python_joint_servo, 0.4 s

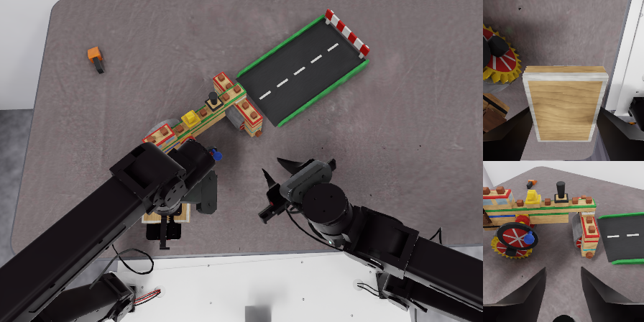R joints 58 64 39 -5 20 13, 240 -40 176, 72 49 -49, 56 -83 -2, 37. L joints -43 84 70 -83 -10 48, 182 182 133, 1 20 -98, -100 2 -1, 63. Camera 76 32 765, 30 -1 -95, -5 -100 0
right.servo_j([1.007, 1.123, 0.681, -0.091, 0.349, 0.220])
right.gripper.move(0.037)
left.servo_j([-0.742, 1.462, 1.227, -1.452, -0.177, 0.844])
left.gripper.move(0.063)

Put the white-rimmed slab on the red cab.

right.servo_j([1.134, 1.432, 0.849, -0.018, 0.466, 0.297])
right.gripper.move(0.036)
left.servo_j([-0.655, 1.477, 1.524, -1.635, -0.213, 1.354])
left.gripper.move(0.022)
